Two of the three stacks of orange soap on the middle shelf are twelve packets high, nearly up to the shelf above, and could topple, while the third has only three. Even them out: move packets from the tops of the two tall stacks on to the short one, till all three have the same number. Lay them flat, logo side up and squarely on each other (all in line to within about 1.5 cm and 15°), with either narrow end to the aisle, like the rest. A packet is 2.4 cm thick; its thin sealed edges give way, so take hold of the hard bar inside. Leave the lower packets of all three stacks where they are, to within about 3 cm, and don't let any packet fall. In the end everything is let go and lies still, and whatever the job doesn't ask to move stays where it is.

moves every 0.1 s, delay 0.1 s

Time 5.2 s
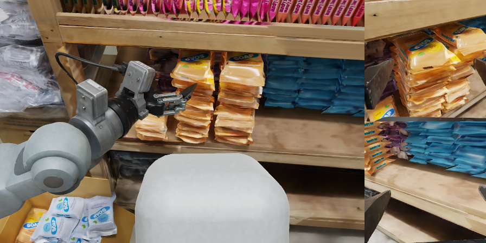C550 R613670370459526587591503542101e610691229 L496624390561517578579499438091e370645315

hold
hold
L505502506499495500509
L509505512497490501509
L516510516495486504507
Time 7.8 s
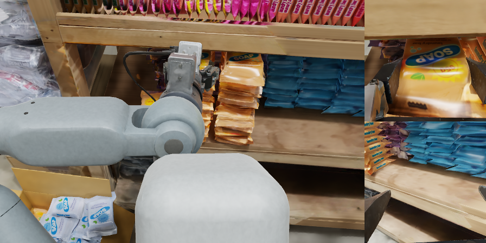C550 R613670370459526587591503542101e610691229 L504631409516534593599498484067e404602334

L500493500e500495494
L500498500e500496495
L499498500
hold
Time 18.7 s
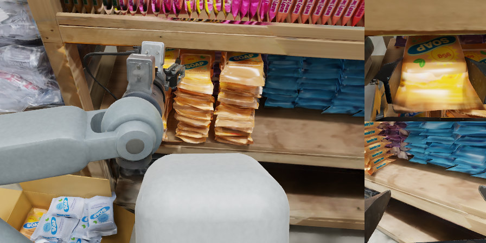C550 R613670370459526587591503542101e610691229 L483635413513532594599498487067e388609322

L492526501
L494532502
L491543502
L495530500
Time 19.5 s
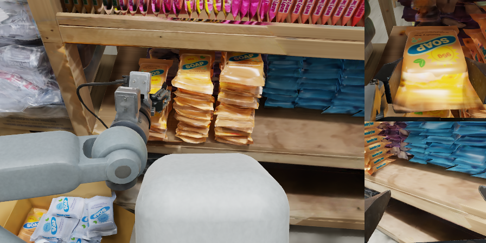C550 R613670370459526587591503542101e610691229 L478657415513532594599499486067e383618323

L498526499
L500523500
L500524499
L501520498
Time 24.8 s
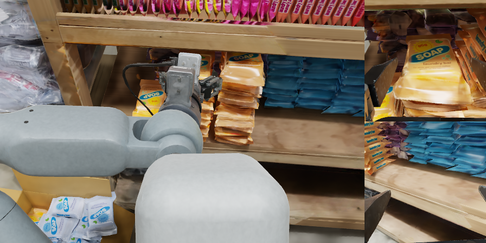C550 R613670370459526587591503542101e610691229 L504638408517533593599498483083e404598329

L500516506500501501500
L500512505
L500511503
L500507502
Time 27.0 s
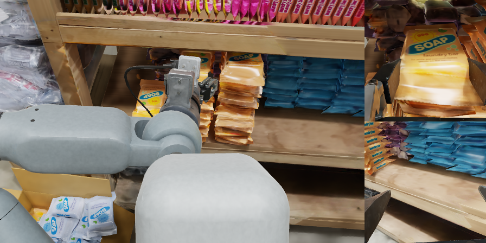C550 R613670370459526587591503542101e610691229 L504640411517533593598498482068e403599331

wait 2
L488498502
L476497503501499500490
L468498504
L466501503500499501490
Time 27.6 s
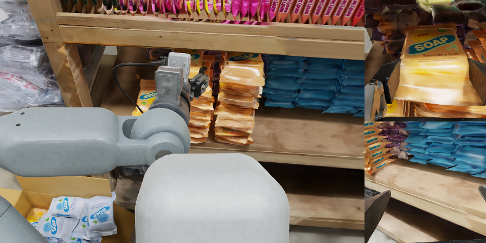C550 R613670370459526587591503542101e610691229 L496639412516532593599498483068e397603327

L469501503500498500490
L474512502
L474522503
L484521501
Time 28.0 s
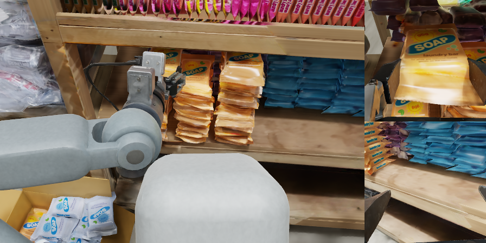C550 R613670370459526587591503542101e610691229 L484641413515530594599498485068e388610322

L490526500
L489532501
L486540500497499501490
L491530499e495507500
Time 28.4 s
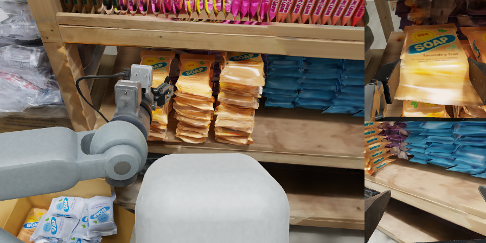C550 R613670370459526587591503542101e610691229 L479651414514531594599499486068e383616321

L496525499
L497523499
L498524498
L498520499
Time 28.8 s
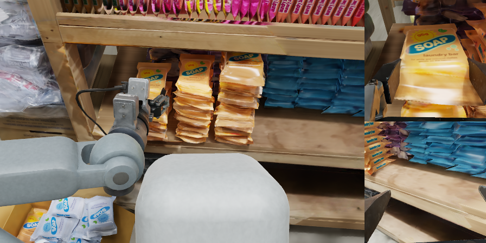C550 R613670370459526587591503542101e610691229 L477658414514531594599499486068e382618322

L499517499
L499513499
L500511499
L501510499
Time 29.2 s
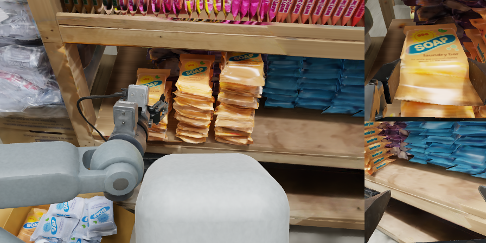C550 R613670370459526587591503542101e610691229 L477662414514531594599499486068e382619323

L501510499e501497499
L500509499e501496498
L500508499
L501508499
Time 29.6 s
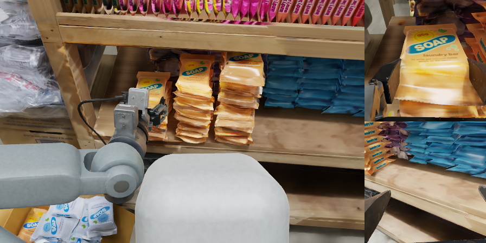C550 R613670370459526587591503542101e610691229 L476665414514532594599499486068e382619323

L501507499498501500521
L501506499498501500521
L500503499499500500517
L500502499500500500505
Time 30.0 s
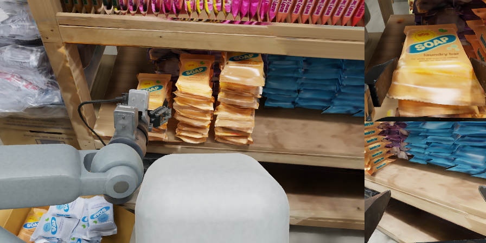C550 R613670370459526587591503542101e610691229 L477666414514533593599499485087e382619323

L500502499
L500503499
L500503499
L500503499
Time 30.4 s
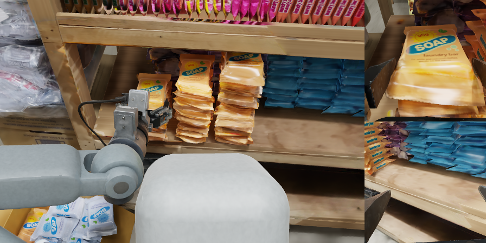C550 R613670370459526587591503542101e610691229 L477666414514532594599498485087e382619323

L500502500
hold
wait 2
L499491493499500500500
L498483487498501500500
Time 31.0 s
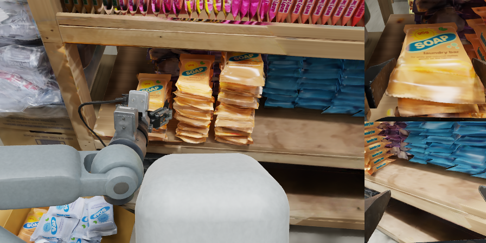C550 R613670370459526587591503542101e610691229 L476667412514535593599498486087e381619321

L503465477500503500500
L507459468499505500500
L521456467502510500500
L531459471503513500500
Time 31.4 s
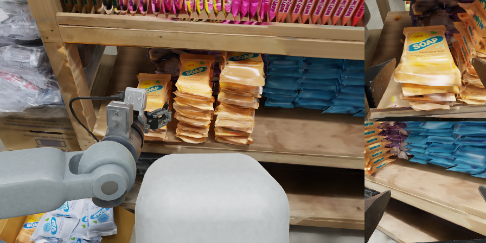C550 R613670370459526587591503542101e610691229 L480654401521537590598498478087e378619313

L534470479503514500500
L532475487504514499500
L527482491502512499500
L528482492501511499512
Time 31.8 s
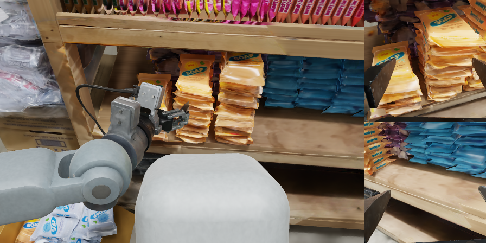C550 R613670370459526587591503542101e610691229 L494645394539535585591499459087e378618311

L530481493501511499512
L531482493501512499509e505499512
L531482495501509499500e509494515
L530484496500506499500
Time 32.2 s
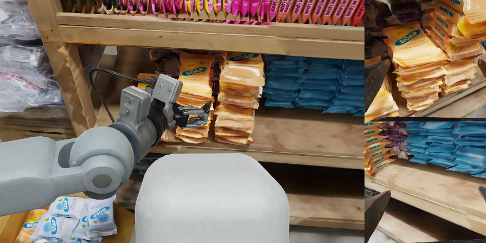C550 R613670370459526587591503542101e610691229 L506638392552534579584499446099e380616314

L526486496500505500500
L520487497501504500500
L512492498
L510494498500502500500
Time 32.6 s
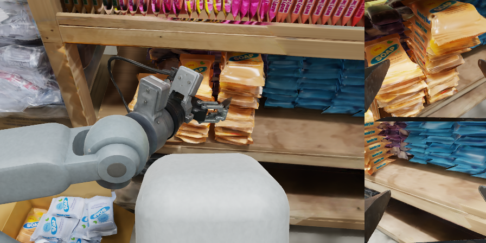C550 R613670370459526587591503542101e610691229 L515634391556533576581499441099e385611318

L511493498e506498510
L511493499e507498511
L509495499500501499500
L507495499
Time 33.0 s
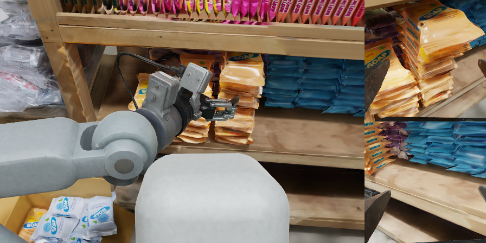C550 R613670370459526587591503542101e610691229 L518633390557534575580499440099e387610321

L506496499
L506496498500501500500
L505496499
L506495499e502502507
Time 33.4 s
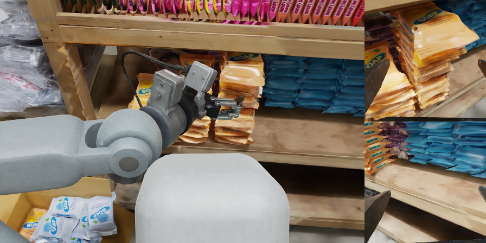C550 R613670370459526587591503542101e610691229 L521632390557534575580498439099e389609323

L505496498e502504508
L503498499
hold
hold
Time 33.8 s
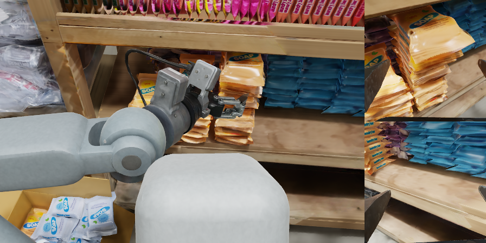C550 R613670370459526587591503542101e610691229 L522631390558534575579498439099e391608325

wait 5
L509501507500496500500
L517502515501491500500
L522504521500486500500
L520502524500483500500e557475528
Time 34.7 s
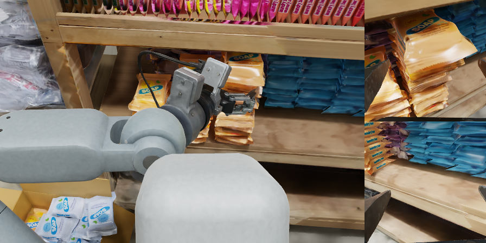C550 R613670370459526587591503542101e610691229 L527632395548533581586498449099e401602331

L513500516500489500500e539491525
L508499514499490499500
L504498518500486499500
L504499513500490500500
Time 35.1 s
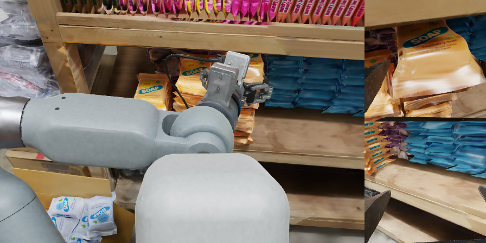C550 R613670370459526587591503542101e610691229 L531632403532533589594499467099e418596338

L500498512500490500500
L498497512500489500500e526494505
L501498508501493500500e519497505
L501498506500495499500
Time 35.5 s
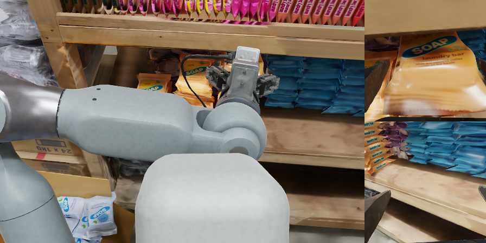C550 R613670370459526587591503542101e610691229 L531631407521533592598499479099e428592340

L500500506500495499500
L499500505500497500460
L499500502500499500460
L499499501500499500460
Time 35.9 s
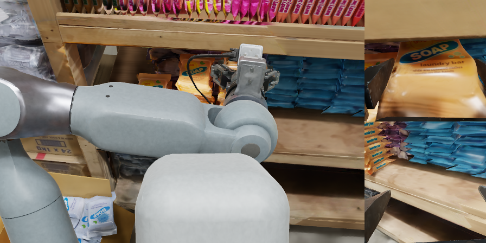C550 R613670370459526587591503542101e610691229 L531632408517533593598499482071e431592341

L499500501500499500480
L499500500500500500484
L499500500500500500484
L499500500500500500484
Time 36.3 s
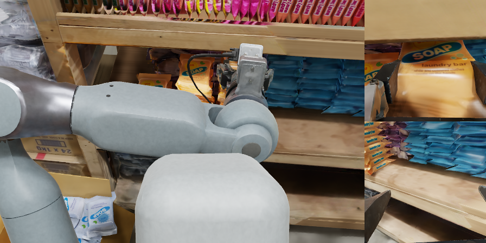C550 R613670370459526587591503542101e610691229 L531632408517533593598499483067e431591340

hold
L500494500
L500488500
L500489500
L501493500
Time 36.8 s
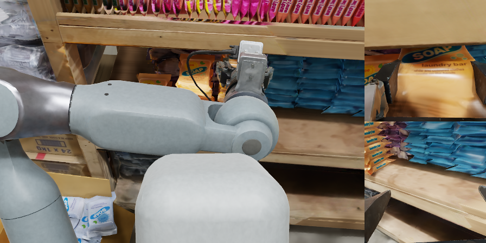C550 R613670370459526587591503542101e610691229 L531629408516533593599499483067e431591340

L501498500
L501498499
L501498499
L501498499
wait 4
L489499498
L478498496
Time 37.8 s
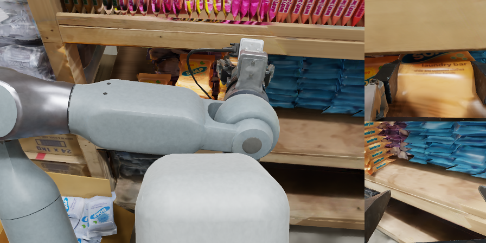C550 R613670370459526587591503542101e610691229 L530628408517533593598499483067e428592339

L469498495501501500490
L466499495
L468500495
L469504498501501500490
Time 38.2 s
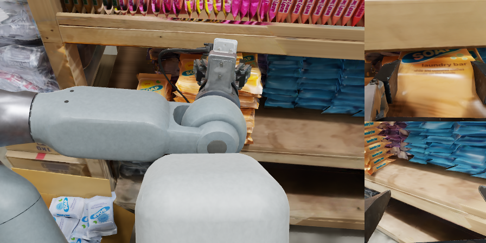C550 R613670370459526587591503542101e610691229 L516627406517532593598499482067e415595335

L468507502
L465511504e464514485
L478510503e479507488
L479511505500499500490
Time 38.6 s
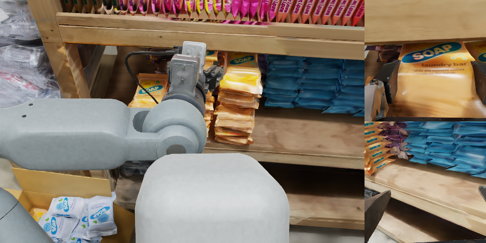C550 R613670370459526587591503542101e610691229 L504629407518531593598498482067e402601330

L474515509
L468520512500498500490
L480516507
L482518506
